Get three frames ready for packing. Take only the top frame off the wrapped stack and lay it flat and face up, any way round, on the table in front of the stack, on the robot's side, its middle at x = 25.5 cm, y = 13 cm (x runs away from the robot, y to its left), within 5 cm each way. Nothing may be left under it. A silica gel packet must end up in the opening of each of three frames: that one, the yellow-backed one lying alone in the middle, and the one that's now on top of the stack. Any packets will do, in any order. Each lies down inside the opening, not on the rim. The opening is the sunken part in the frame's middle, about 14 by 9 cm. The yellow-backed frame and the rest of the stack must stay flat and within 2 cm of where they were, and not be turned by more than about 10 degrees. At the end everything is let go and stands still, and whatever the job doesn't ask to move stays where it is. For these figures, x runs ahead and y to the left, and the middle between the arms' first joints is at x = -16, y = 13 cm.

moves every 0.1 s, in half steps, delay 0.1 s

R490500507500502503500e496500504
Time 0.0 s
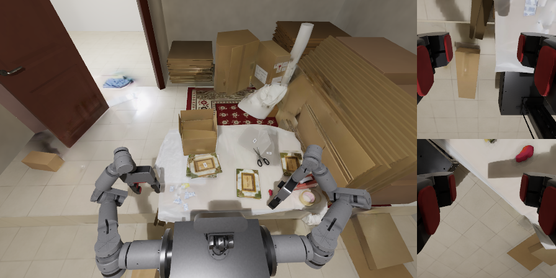C551 R616781350499600501572500569106e665713328 L404780366502600502600498499106e365717334

R458496532503504508500e486502514
R421494560506510514500e471502527
R388492586507516521500e455504537
R362490606507520524500e442506544
R346490623509524525500e428504550
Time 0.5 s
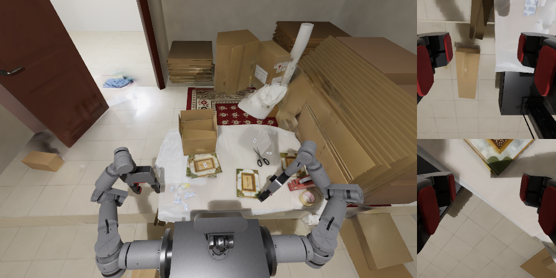C551 R598781363488599504578507562106e658714333 L404780366502600502600498498106e365718334

R337490632509526525500e417502550
R336492639509528523500e407498549
R339498639510528518500e397494545
R350504636511526514500e393490538
R364510627511524508500e391486531
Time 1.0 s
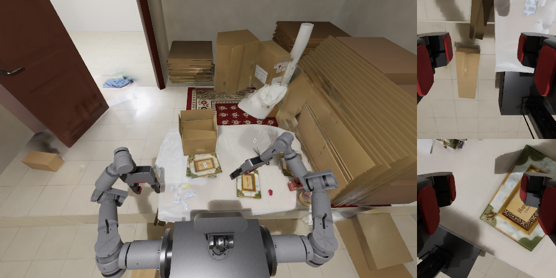C551 R561781395472595515588520542106e638714345 L404780366502600502600498498106e365718334

R375514616513522504500e391484522
R395516604514520500500e397484514
R410512591516516498500e408484505
R427510577517514497500e421486501
R445506561516510496500e438488498
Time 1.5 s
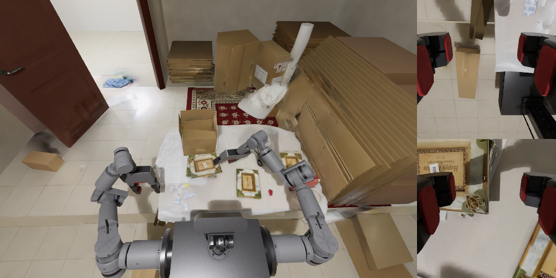C551 R531787427475591533595518524106e610711350 L404780366502600502600498498106e365718334

R461502543511506497500e453490496
R472496523507502499500e473494496
R485492507e490496499
R492492503
R496492501
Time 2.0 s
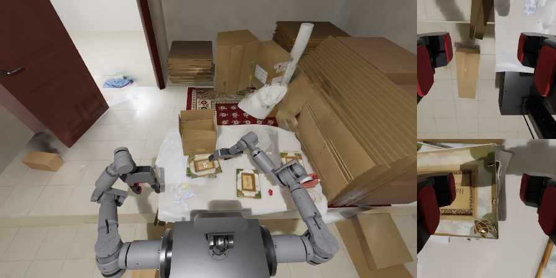C551 R524789434479589539597514521106e600709349 L404780366502600502600498498106e365718334

R496492501
R493492501
R493492501
R497496500
hold
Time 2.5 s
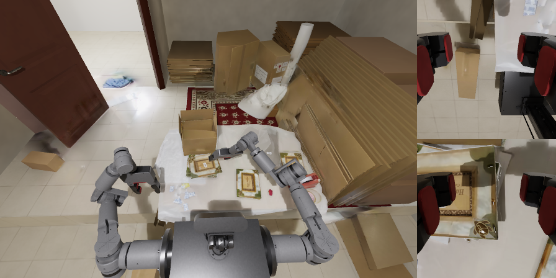C551 R524789434479589540597514521106e600709349 L404780366502600502600498498106e365718334

hold
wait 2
R489516497e496510499
R469550492e483526495
R465554490e482528493
R483530492e493516496
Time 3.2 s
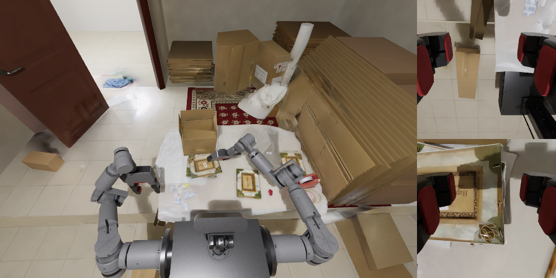C551 R520794434478589540597514521106e598711349 L404780366502600502600498498106e365718334

R496506499
R500500503
hold
hold
R487500496
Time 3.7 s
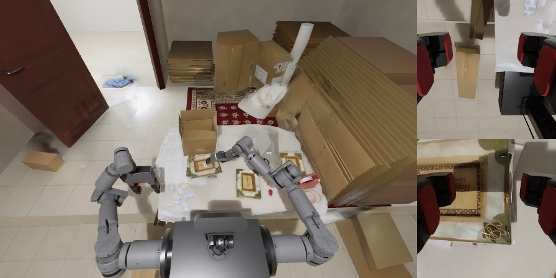C551 R519797433479589540597514521106e596713348 L404780366502600502600498498106e365718334

R477500495500498500500
R473500493
R472498492
R472500492
R474500495
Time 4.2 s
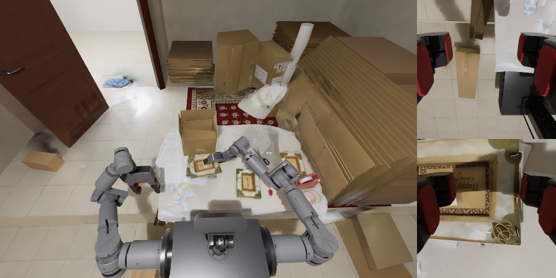C551 R514797432479589540597513522106e592712347 L404780366502600502600498498106e365718334

R483500497
R507488501
R527478504
R537466505
R544456507
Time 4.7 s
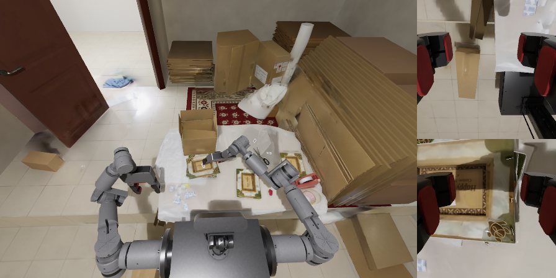C551 R512795431478589540597514522106e591711347 L404780366502600502600498498106e365718334

R527472504
R509494503
hold
hold
hold
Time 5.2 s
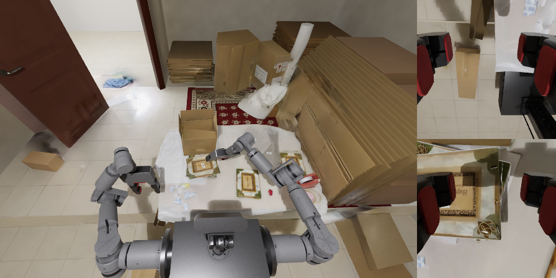C551 R519788433478589541597514521106e596708349 L404780366502600502600498498106e365718334

L516504513501498499500e509502506
L561514546504492493500e533506521
L614526589507484487500e563510536
L653534624513480487500e592510546
L668536645518480490500e612508546
L674534654523482494500e625502541
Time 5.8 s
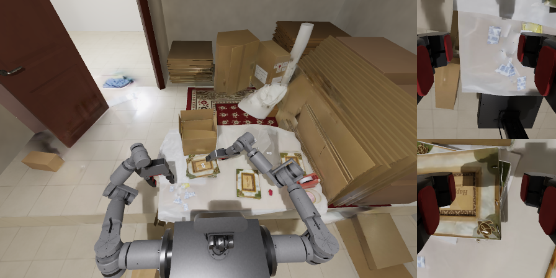C551 R519788433478589541597514521106e596708349 L425785383509599507599490509106e377719341

L658524650527484498500e622496530
L640508632528492500500e611494519
L611498604527496501500e588496510
L567494563518498501500e552498504
L524494524507500501500e518498501
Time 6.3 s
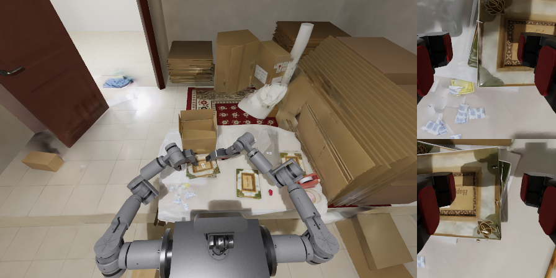C551 R519788433478589541597514521106e596708349 L466790420510594532597484516106e407719348

L503500503
hold
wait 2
L500516506e497508497
L499544516e496522496
L502550516e497526494
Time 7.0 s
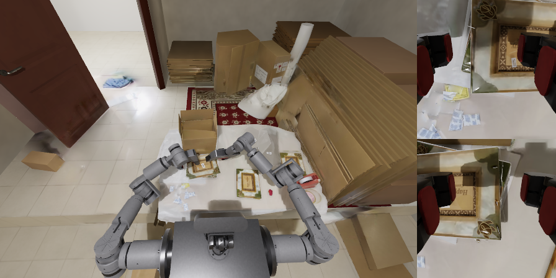C551 R518788433478589541597514521106e596708349 L468792422509594534597484516106e410719348

L500526508e497514497
L500506503
hold
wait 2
R499516504e503510500
R493548513e496522496
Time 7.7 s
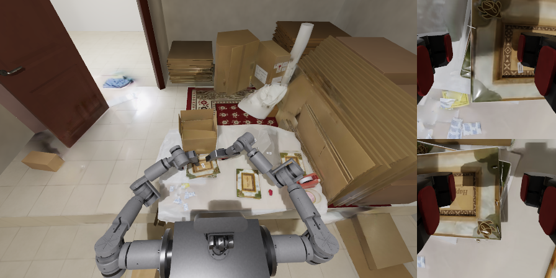C551 R518788433478589541597514521106e596709349 L468798424509594534597485516106e410722347

R493554513500498500500e493526496
R499528504e499514499
R500508500
hold
hold
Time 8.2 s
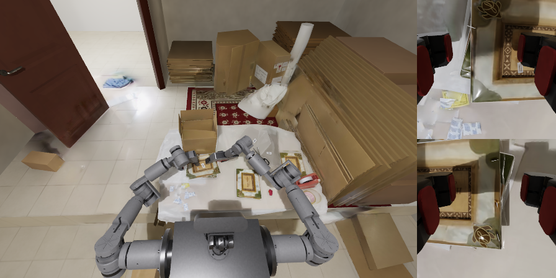C551 R518797434478589540596514522106e595712348 L468798424509594534597485516106e410722347

hold
R500500500500500500471 L500502500501500499471
R500504500500500500471 L500504500501500499471
R499504501500500500505 L500504500
R499504501500500500508 L500504500499500499505e510516496
R500504500 L500504500e511518494
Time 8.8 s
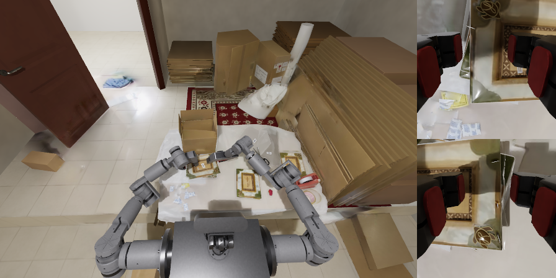C551 R517797434478589540596514522080e595712348 L468798424510593534597484516076e409723347

R500504500 L501504499
R501504501500500500511 L500504500500500500505
R501504501 L500506500
R500506500 L500506500
R500506500500500500507 L500506500500500500507
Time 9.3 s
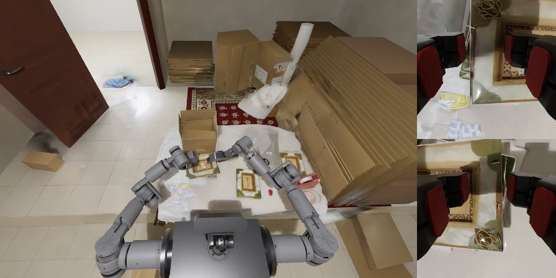C551 R517798435477589540596514523072e595713348 L468799424510594534597484516075e411725346

R500506500500500500508 L499504501
R500504500 L500504500
R501504501 L500506500
R501506501500500500506 L500506500
R500506500 L500504500
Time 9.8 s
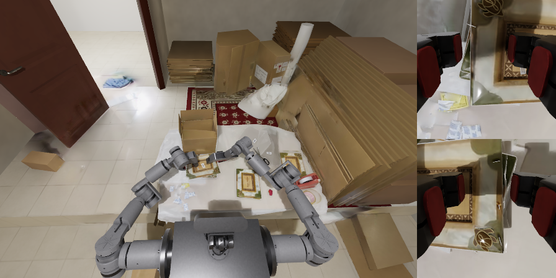C551 R517799435477589540596514523082e595713348 L468800424510594533597484516081e411725346

R500506500 L500504500
R500504500500500500509 L499506501501500499505e501514496
R500504500500500500507 L500506500e504514496
R500504500 L501506501
R501504501500500500506 L500504500500500500506
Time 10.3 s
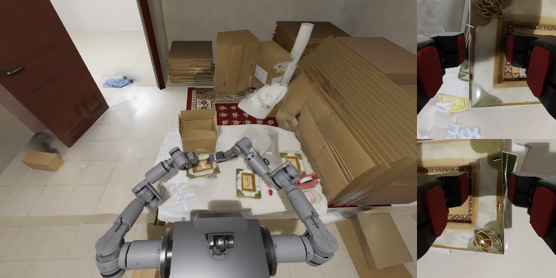C551 R517800435477589540596514523076e595714348 L468801424511593534597483516075e411728346

R500506500 L500504500
R500506500 L499506501
R500500500 L500500500
R500500500 L500500500
R500496500 L499502499
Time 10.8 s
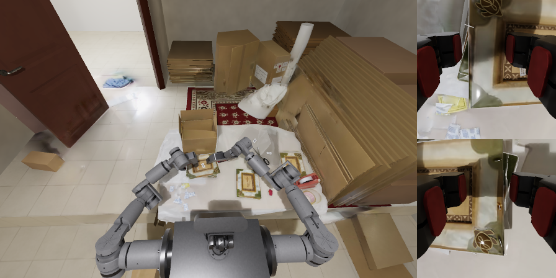C551 R516800435477589540596515523078e595714348 L468801425511593534597483516076e411728345

R501496499 L499498499
L499498499
R503498500
hold
R500498500500500500460 L499498499500500500460
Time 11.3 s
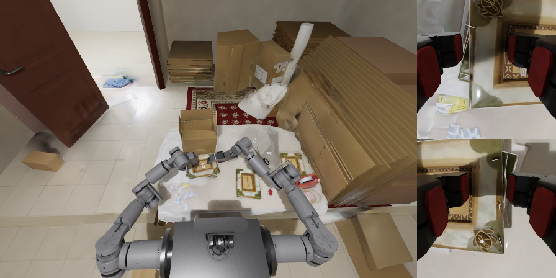C551 R517800435477589540596515522074e595714348 L468801425511593534597483516077e411728345

R500498500500500500460 L499496499500500500460
R501496499501498499465 L500498500500500500460
R501494499500500500488 L500500500500500500474
R501498501500500500491 L500498500500500500480
R500500500500500500491 L500498500500500500480
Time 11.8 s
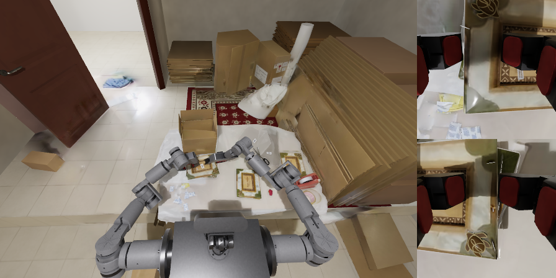C551 R517799434477589540596515523021e595714348 L468801424511594534597483516030e411727346

R500500500500500500491 L500500500500500500480
hold
R501490499 L500490500
R501482499 L500480500
R501470499 L500468497
R500460497 L500460497
R499476499 L500476497
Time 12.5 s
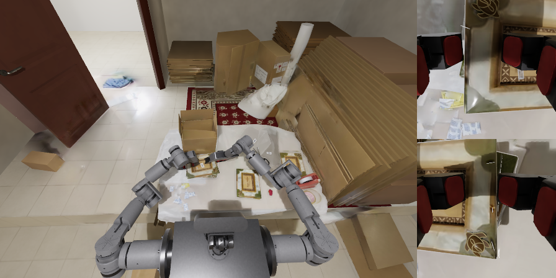C551 R517795434477589540596515522022e595712348 L468796424510594534597484516031e411725346

R499494499 L499494499
hold
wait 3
R503500494 L503500494
R506498489 L506500491
R510500482500502500490 L508500486500502500490
